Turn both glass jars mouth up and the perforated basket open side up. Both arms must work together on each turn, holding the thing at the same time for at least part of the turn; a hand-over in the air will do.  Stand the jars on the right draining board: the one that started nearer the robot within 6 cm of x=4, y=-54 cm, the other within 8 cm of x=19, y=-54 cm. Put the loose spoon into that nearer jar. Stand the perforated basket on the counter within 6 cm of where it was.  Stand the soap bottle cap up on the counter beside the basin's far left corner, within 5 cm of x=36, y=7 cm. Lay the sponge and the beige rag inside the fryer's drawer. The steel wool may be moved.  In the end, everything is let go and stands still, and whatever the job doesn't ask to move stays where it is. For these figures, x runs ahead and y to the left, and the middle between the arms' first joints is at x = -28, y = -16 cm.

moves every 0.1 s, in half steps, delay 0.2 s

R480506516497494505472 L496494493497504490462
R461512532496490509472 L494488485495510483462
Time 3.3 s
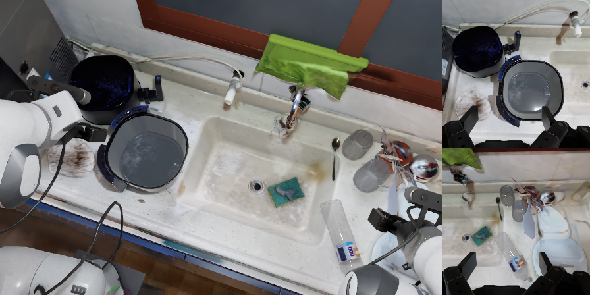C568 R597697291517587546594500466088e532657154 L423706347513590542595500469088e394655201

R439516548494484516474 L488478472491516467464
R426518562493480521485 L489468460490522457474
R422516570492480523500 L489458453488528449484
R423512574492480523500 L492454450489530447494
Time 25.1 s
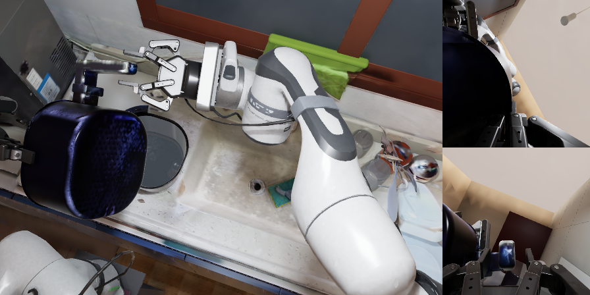C568 R456651353403478507516459590057e555632239 L421655309589467467456418463005e350679214

R575476456 L489522520516502514495
R585482455499502496500 L473536539527500523495
R587490455496502495500 L461546554536500531495
R586504459492502494500 L454552565539500535495
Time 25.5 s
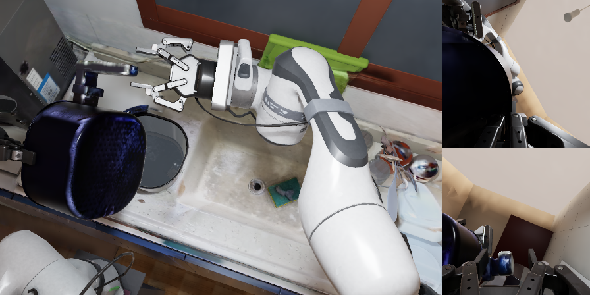C568 R464647350403477505515459590061e553631235 L420657309590472466459418460005e349679216

R588514465490502494500 L450554572541500536495
R588524471488500495500 L450556574542500538495
R587534476488500493500 L448558575542500538495
R585540478485498492500 L450558574540500539495
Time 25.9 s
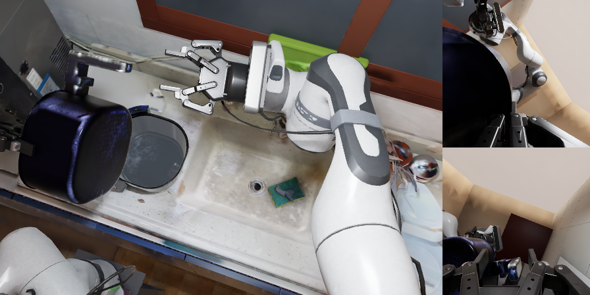C568 R478645347403478507515462591061e551629229 L415665317593495464475420445005e344678225

R584544481485496492500 L453558576540500539495
R584542481485496492500 L459558576538502539495
R582542481486496494500 L463556577539504541495
R583540483484496496500 L470556579537504542495
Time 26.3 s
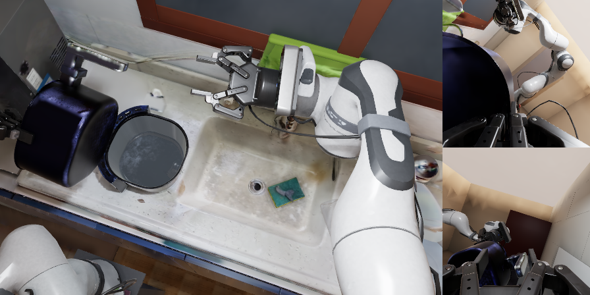C568 R492649347402482509514468594061e552629228 L408674327592520466491428431006e341675234

R583540485484494496500 L475556582537506542495
R585538484485494498500 L480556585535506542495
R585536484485494500500 L486558589535506542495
R586534486486496502480 L489558594533506543495
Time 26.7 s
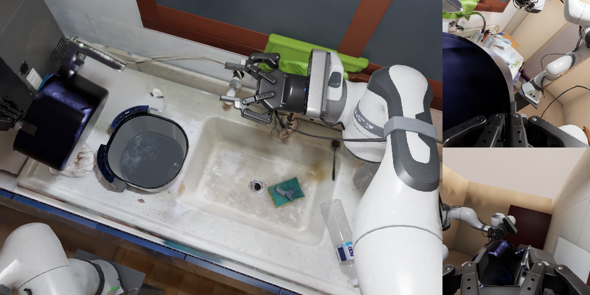C568 R506654347402486510514476596061e555629229 L403684336585543469503439421006e341671242

R584532487486496502480 L492558596533506543495
R584530487486496502483 L494558597530506541495
R583528485486496502494 L496558597530506541495
R585526484488496501500 L498558596528508542495
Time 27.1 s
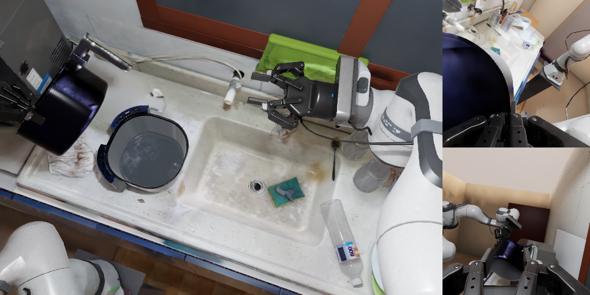C568 R520660346402487513515483597043e560630231 L402693346572564473511451413006e342665249

R586524486488496501500 L498558596528508542495
R586522486488496503500 L500558596526510542495
R586522488488496503500 L500560596526510542495
R586522488489496505500 L500564596524510541495
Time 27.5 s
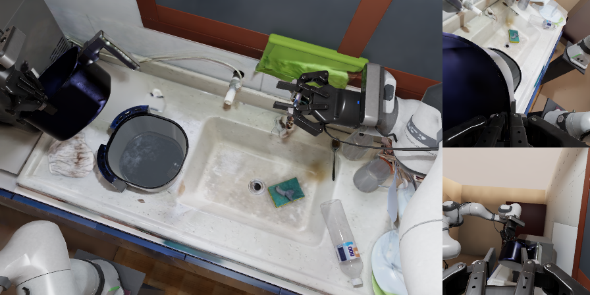C568 R534664345402488515517491598040e565631232 L402702357557579479517463408006e345660256

R586522488489496505500 L499568594524510541495
R588522488487496506500 L499572592523510539495
R588522488487496506500 L498576588523510539495
R586522486489496505500 L497576584523512537495
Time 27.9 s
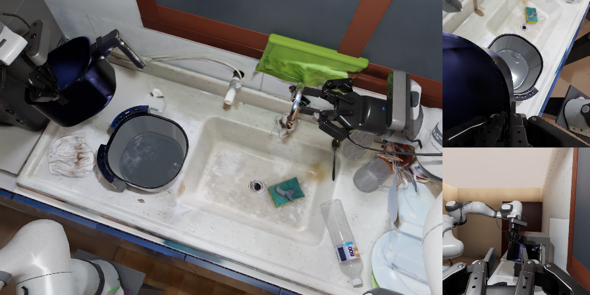C568 R547668345402488518519498598040e571632234 L404711368539591484519475405005e350654264

R586522486489496505500 L496578582520512536495
R587522486489496505500 L495580580520512536495
R586520488489496505500 L494580576520510534495
R580518488491496505500 L495582570519510532495
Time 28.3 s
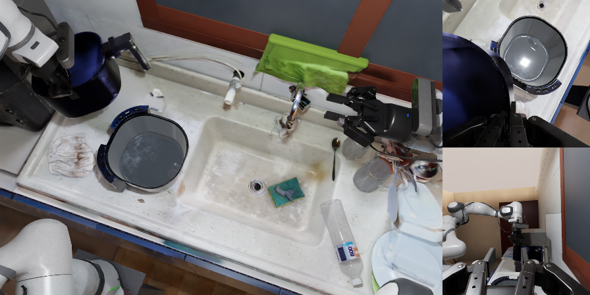C568 R561672344403487521521505598040e578634235 L405722378523597490519485403005e356649271

R574516490491494505500 L494584566518508528495
R547510491495494504500 L493588558517506524495
R523502494499492502500 L494590552516504520495
R504498493500492500500 L493592541513504517495
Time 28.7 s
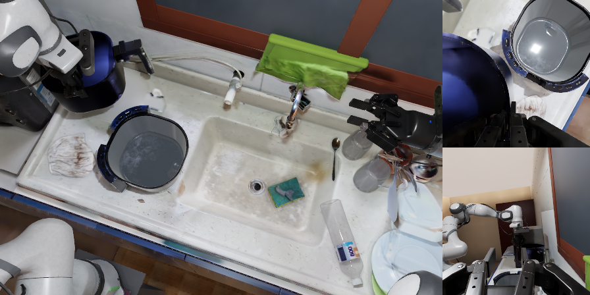C568 R574676343404487524523512597040e584637237 L405734386509599494516493401005e362646278

R494494493502492499500 L495594535512504513495
R492494492502492499500 L495594528511502509495
R492494492502492499500 L496594524510502506495
R492496494502494499500 L495592520509502504495
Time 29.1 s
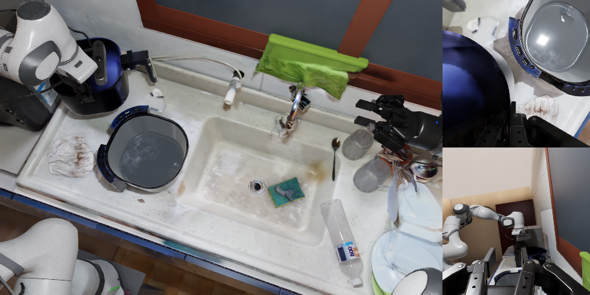C568 R577677343404487524522513597040e586638237 L405748389502600497515497401005e365645284

R495498497 L497584519509502502495
L500566521509502502495
L505556519508502500495
L508548521510502499495
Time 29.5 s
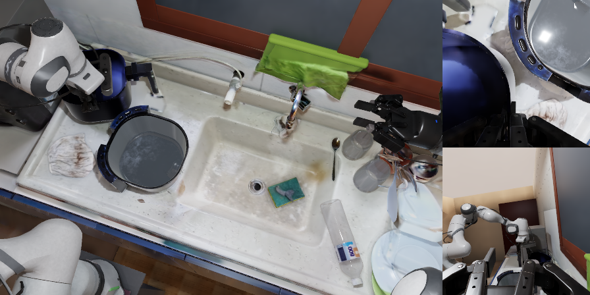C568 R576676342403487521520513597040e586638238 L404761389500600497515497401005e365647289

L508542521510502499495
L507538519510502497495
L507528519510504497495
L507526519510504497495
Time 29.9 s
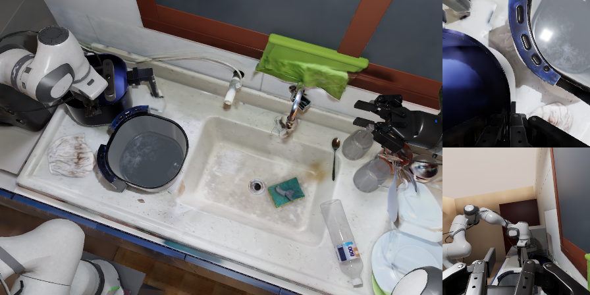C568 R576676342403487521519513597040e586639238 L404768390499600497515497401005e364649292

L507526517508504498495
L508528514508502500495
L508530514506502500495
L508528512506504500495
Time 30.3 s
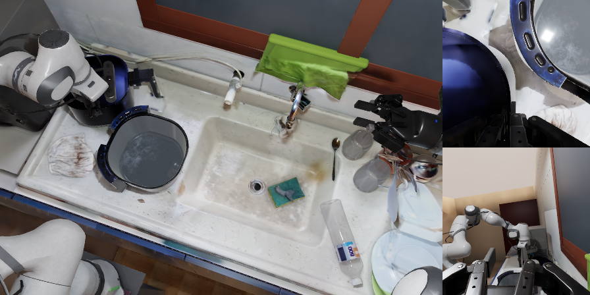C568 R576676342403487521519513597040e586639238 L404770390500600498515498401005e364650293

L508524512506504498495
L508520512506504498495
L508518512506502498495
L507516510506502498495
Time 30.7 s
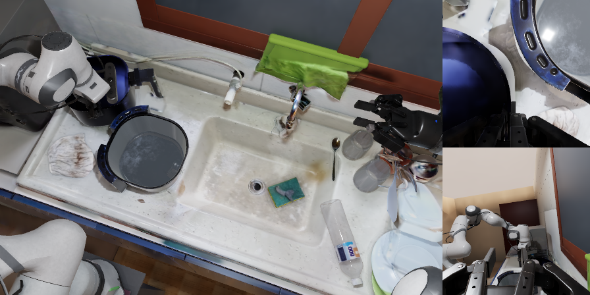C568 R576676342403487521519513597040e586639238 L404772390499600498515498401005e364651294

L507516510506502498495
L505516511506504498495
L507514509505502496495
L505510505
